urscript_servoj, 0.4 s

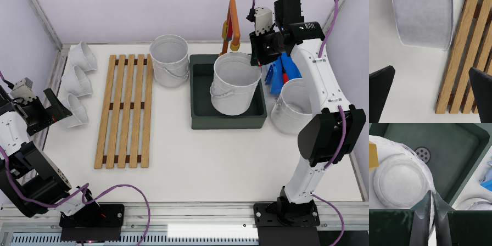R joints 7 105 109 -57 -18 -15, 432 -209 253, 53 37 -76, 50 -86 -7, 2. L joints 39 81 57 -36 32 7, 294 433 139, 67 -13 -73, 24 -89 38, 87. Camera -171 1 943, 48 1 -88, 0 -100 -1
servoj([0.1255, 1.8280, 1.9003, -1.0019, -0.3110, -0.2637]) # right
rq_move(249) # right
servoj([0.6851, 1.4104, 0.9992, -0.6215, 0.5533, 0.1280]) # left
rq_move(1) # left

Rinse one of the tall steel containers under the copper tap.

servoj([0.1212, 1.8855, 1.9708, -0.9563, -0.2382, -0.2164]) # right
rq_move(255) # right
rq_move(0) # left
